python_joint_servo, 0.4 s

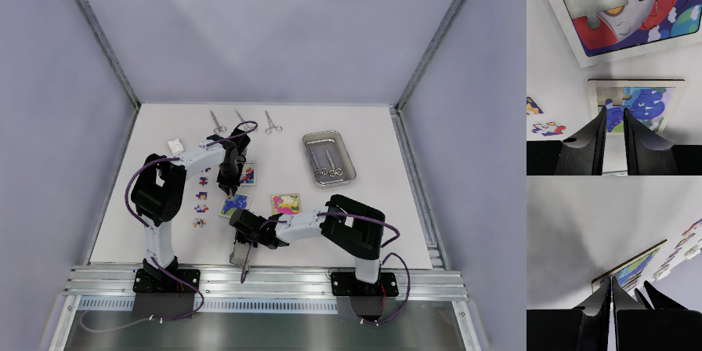R joints 70 108 53 0 10 -104, 204 86 14, 35 49 -80, 5 84 54, 0. L joints -30 112 80 -51 -1 -18, 304 126 35, 10 -4 -99, -19 -98 2, 15. Camera -176 0 942, 52 1 -86, 2 -100 0
right.servo_j([1.222, 1.879, 0.933, 0.006, 0.167, -1.807])
right.gripper.move(0.000)
left.servo_j([-0.523, 1.957, 1.398, -0.896, -0.023, -0.318])
left.gripper.move(0.015)

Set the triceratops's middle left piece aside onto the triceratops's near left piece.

right.servo_j([1.217, 1.882, 0.942, -0.022, 0.153, -1.806])
left.servo_j([-0.516, 1.981, 1.389, -0.896, -0.024, -0.314])
left.gripper.move(0.014)
